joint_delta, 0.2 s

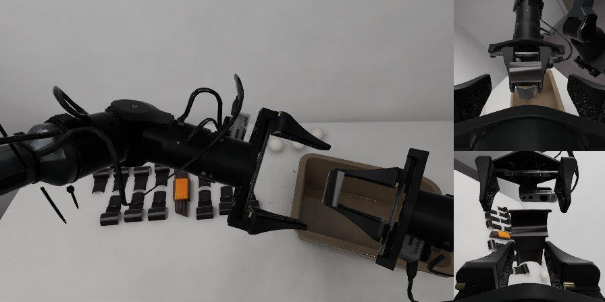R joints -1 49 -20 91 55 28, 207 -119 287, 54 81 -23, 71 -30 63, 38. L joints -29 89 -60 -87 65 -28, 194 -62 320, -17 -95 -26, -73 30 -62, 93. Camera 17 31 586, 66 1 -75, 0 -100 -2

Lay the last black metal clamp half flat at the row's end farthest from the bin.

R500498499508496493486 L454513482465451514501
